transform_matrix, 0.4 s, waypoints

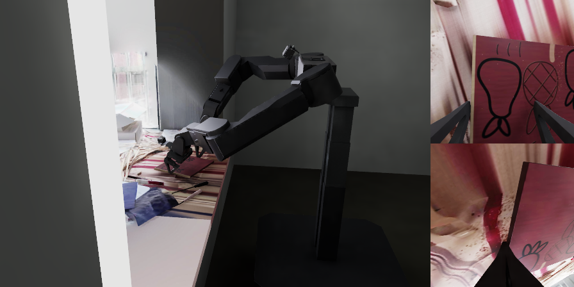R 471 -104 30, 23 28 -93, 23 91 34, 0. L 541 51 41, 33 -31 -89, -32 -92 21, 77. Camera 158 1499 686, 14 -93 -34, -99 -15 0
right matrix: -0.946 0.229 0.231 0.471 0.291 0.914 0.284 -0.104 -0.146 0.336 -0.931 0.030; gripper: 0.000
left matrix: 0.889 -0.322 0.326 0.541 -0.219 -0.924 -0.314 0.051 0.402 0.208 -0.892 0.041; gripper: 0.077

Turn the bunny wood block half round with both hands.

right matrix: -0.983 0.015 0.184 0.502 0.080 0.934 0.350 -0.094 -0.167 0.358 -0.919 0.032
left matrix: 0.907 -0.190 0.377 0.525 -0.065 -0.945 -0.322 0.020 0.417 0.267 -0.869 0.047; gripper: 0.071
